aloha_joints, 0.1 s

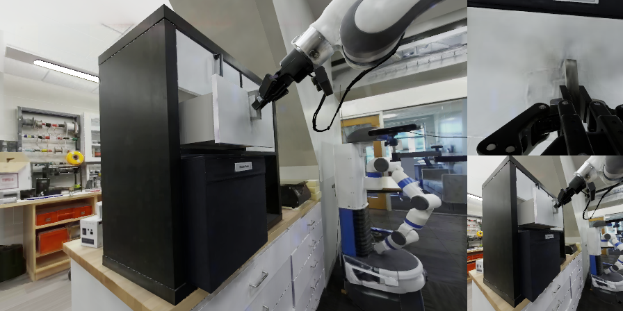R joints -2 -22 4 -131 -4 166 2, 626 22 508, 83 0 -56, -4 100 -7, 14. Camera 378 523 342, 57 -82 4, -82 -57 -5
[-0.035, -0.378, 0.067, -2.286, -0.076, 2.903, 0.033, 0.16]

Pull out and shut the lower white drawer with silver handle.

[-0.031, -0.162, 0.062, -2.076, -0.070, 2.908, 0.018, 0.00]
